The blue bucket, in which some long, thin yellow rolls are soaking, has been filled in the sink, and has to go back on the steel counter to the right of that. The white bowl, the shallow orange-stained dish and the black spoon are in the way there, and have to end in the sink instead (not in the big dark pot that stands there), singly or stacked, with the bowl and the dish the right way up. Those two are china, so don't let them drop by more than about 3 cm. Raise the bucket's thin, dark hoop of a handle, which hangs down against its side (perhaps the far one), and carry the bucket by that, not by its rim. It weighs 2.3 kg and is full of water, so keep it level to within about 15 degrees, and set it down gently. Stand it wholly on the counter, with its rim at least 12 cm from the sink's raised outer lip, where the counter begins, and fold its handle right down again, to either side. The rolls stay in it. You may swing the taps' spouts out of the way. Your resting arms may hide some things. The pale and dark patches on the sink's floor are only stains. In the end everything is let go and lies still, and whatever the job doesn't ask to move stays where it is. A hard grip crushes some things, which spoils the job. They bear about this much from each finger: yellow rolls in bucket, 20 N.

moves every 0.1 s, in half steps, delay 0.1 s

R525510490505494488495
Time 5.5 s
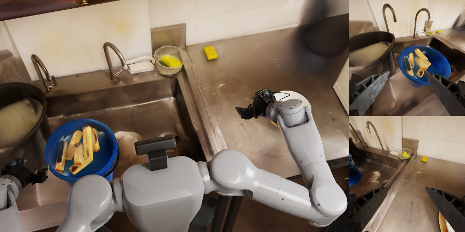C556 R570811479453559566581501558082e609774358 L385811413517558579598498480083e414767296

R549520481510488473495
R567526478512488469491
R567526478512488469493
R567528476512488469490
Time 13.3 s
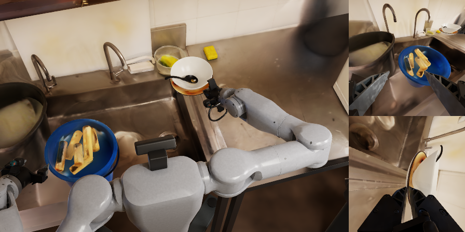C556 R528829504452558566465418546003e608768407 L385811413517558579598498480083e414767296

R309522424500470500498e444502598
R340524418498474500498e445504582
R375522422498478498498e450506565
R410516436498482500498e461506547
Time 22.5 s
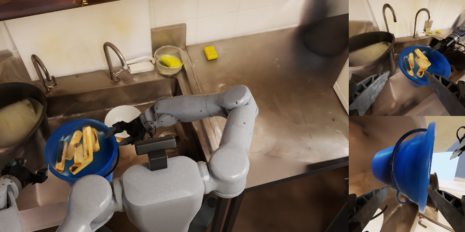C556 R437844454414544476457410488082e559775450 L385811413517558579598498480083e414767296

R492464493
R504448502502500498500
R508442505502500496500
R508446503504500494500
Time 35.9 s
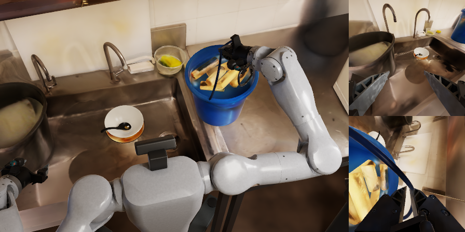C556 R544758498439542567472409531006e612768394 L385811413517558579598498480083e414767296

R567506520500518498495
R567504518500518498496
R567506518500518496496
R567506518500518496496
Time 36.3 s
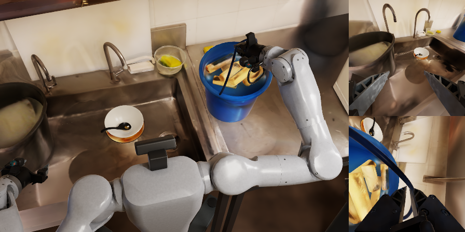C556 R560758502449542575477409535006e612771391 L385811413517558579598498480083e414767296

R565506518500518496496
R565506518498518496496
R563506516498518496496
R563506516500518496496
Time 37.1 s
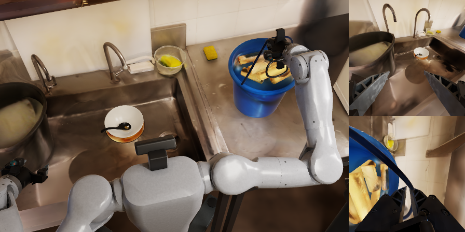C556 R589759510472542586488409541006e612772389 L385811413517558579598498480083e414767296

R561504520500518494496
R555506520500516496496
R553508521500516496496
R541510517500512496496
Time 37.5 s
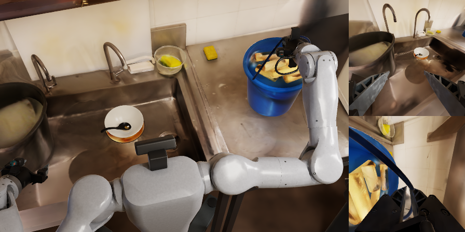C556 R603760513483542589494409542006e612772389 L385811413517558579598498480083e414767296

R535514518500510494496
R531516518498508494496
R521518515496506494496
R511516513498504496496
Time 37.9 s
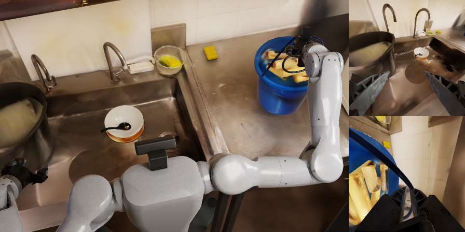C556 R614762515492542590498409542006e612771389 L385811413517558579598498480083e414767296

R507514514498504496496
R505514512498502494496
R499516510498500494496
R493516510498498494496
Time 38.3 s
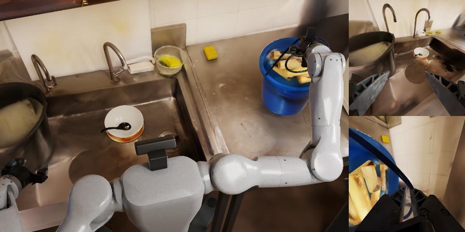C556 R619764517497542591501409542006e612771390 L385811413517558579598498480083e414767296

R486516507498498494496
R484514507498498494514
R480514505498496494500
R480518503498496494496
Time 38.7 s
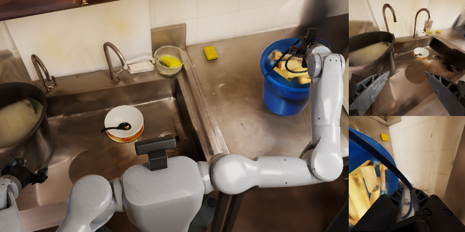C556 R620765517498542591501409542016e612771390 L385811413517558579598498480083e414767296

R482514503498496494487
R482512503498496494509
R482516503498496496515
R482516503498496496507
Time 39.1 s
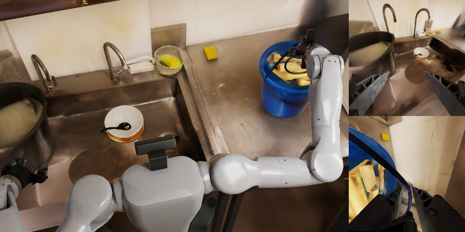C556 R620766518498541591501409541027e612771389 L385811413517558579598498480083e414767296

R480520503496496494500
R480520503494496494500
R480520501494494494500
R480520501494494494500
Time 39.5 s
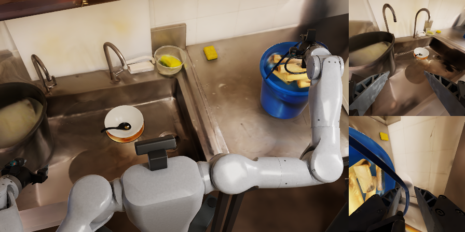C556 R620766518498540592501408540028e612771389 L385811413517558579598498480083e414767296

R482520501494496494500
R484520501494496496500
R488518501494498498500
R496516500
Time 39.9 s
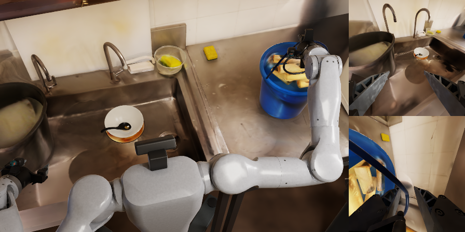C556 R618766518497541591498409541027e612771389 L385811413517558579598498480083e414767296

R500516498
R504514498
R504512498
R506508498
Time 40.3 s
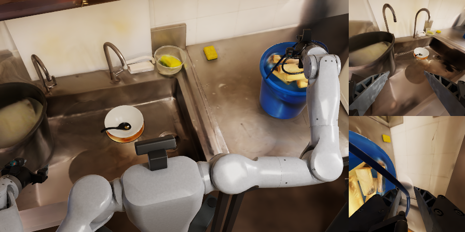C556 R617767518497542591498409542026e612771389 L385811413517558579598498480083e414767296

R506506500
R504504500
hold
hold
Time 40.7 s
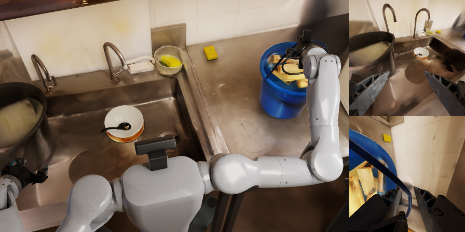C556 R617768518497542590498409542026e612771389 L385811413517558579598498480083e414767296

hold
R518502475500500500492
R535504452500500500492
R540504439502500500495
R536506438
R532512434500500500508
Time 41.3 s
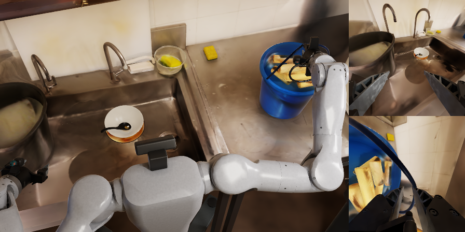C556 R623769509497543590497410543019e612775383 L385811413517558579598498480083e414767296

R528516434500500502508
R520522437494494500514
R516530437488488501510
R516534441486488501515
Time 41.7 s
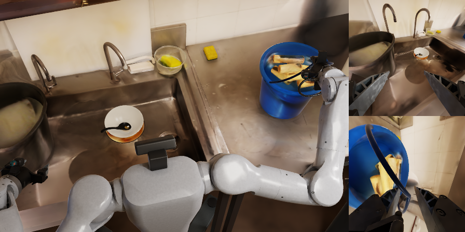C556 R628775495492548587495412548034e611780373 L385811413517558579598498480083e414767296

R522536442486492501510
R523540446488496499514
R525540448492500499509
R526522440496500500510
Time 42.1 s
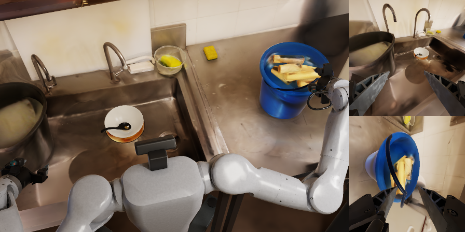C556 R631782485489555583492416554049e610781369 L385811413517558579598498480083e414767296

R524502436498500500506
R521492449
R515488459
R512484467
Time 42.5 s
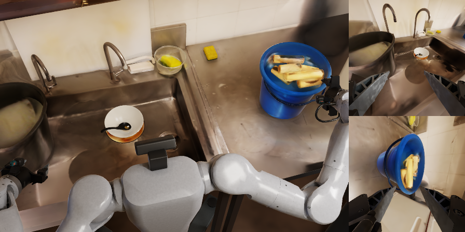C556 R636784473489557582492418556056e608783363 L385811413517558579598498480083e414767296

R512484473
R511486477
R509488481e499484482
R505490486e499482480
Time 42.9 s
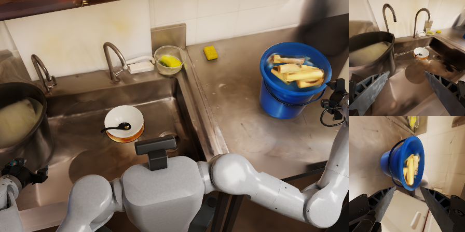C556 R638781469489556582492417556056e608783361 L385811413517558579598498480083e414767296

R505496486
R505494488
R503494490
R503494492
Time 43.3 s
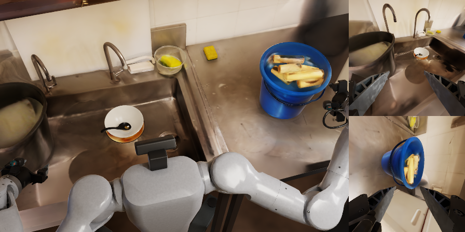C556 R639781466489557582492418556056e608781358 L385811413517558579598498480083e414767296

R503492492e499484486
R504494494e499482486
R504500494
hold
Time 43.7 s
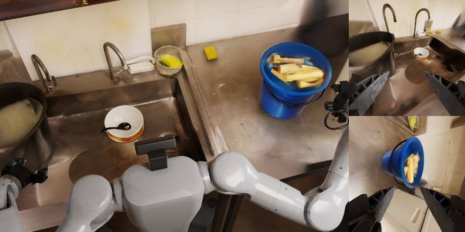C556 R640780465489557582492418556056e607779356 L385811413517558579598498480083e414767296

R498496500
R498496500
R498496502
R498496502
hold
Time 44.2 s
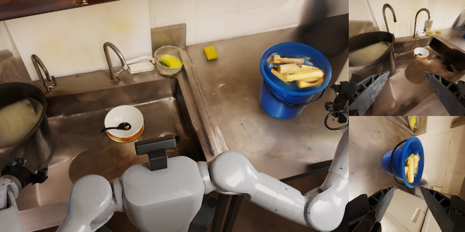C556 R640780465489556582493417556056e607779356 L385811413517558579598498480083e414767296

hold
hold
hold
hold
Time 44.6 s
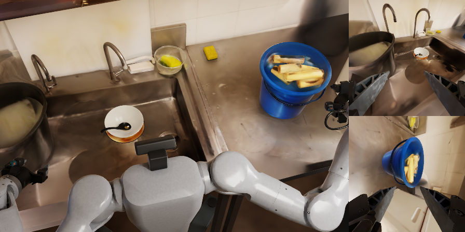C556 R640780465489556582493417556056e607779356 L385811413517558579598498480083e414767296

hold
hold
hold
hold
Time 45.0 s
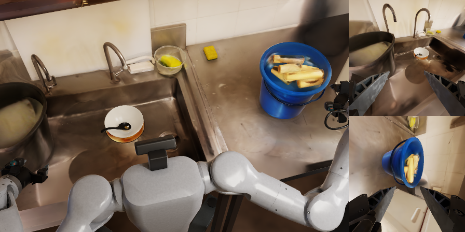C556 R640780465489556582492417556056e607779356 L385811413517558579598498480083e414767296

hold
hold
hold
hold
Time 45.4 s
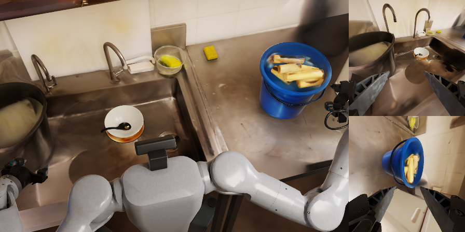C556 R640780465489556582492417556056e607779356 L385811413517558579598498480083e414767296

done
